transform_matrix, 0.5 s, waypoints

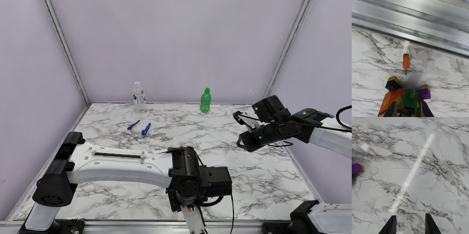R 255 -256 177, 47 25 -84, 47 -88 0, 28. L 70 -39 112, 24 -5 -97, -25 96 -12, 29. Camera -174 1 659, 77 -1 -64, 0 -100 1
right matrix: 0.746 0.472 0.471 0.255 0.397 -0.882 0.255 -0.256 0.535 -0.003 -0.845 0.177; gripper: 0.028
left matrix: -0.936 -0.254 0.245 0.070 -0.274 0.960 -0.052 -0.039 -0.222 -0.116 -0.968 0.112; gripper: 0.029

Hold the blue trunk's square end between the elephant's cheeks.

right matrix: 0.745 0.472 0.471 0.255 0.397 -0.882 0.255 -0.256 0.535 -0.003 -0.845 0.177
left matrix: -0.939 -0.215 0.269 0.070 -0.229 0.973 -0.020 -0.051 -0.257 -0.080 -0.963 0.072; gripper: 0.028
